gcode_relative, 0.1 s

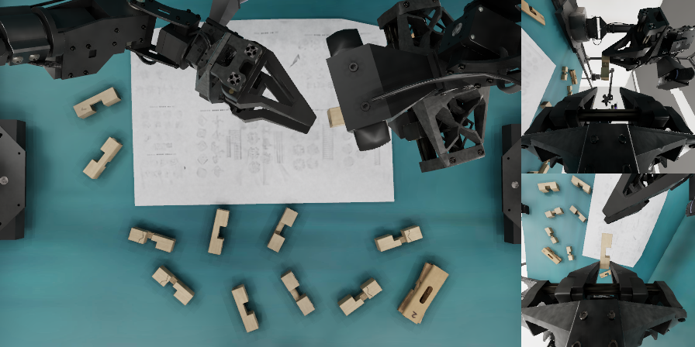R 82 -131 233, -9 23 -97, 96 27 -2, 19. L 69 -37 234, -49 -87 1, 1 0 100, 49. Camera -4 6 698, 2 0 -100, 1 -100 0

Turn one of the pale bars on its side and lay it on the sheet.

T1 G91 G1 X-0.1 Y0.3 Z0.5 A0.0 B0.0 C0.0 S0.0
T2 G91 G1 X0.0 Y0.0 Z0.0 A0.0 B0.0 C0.0 S48.9
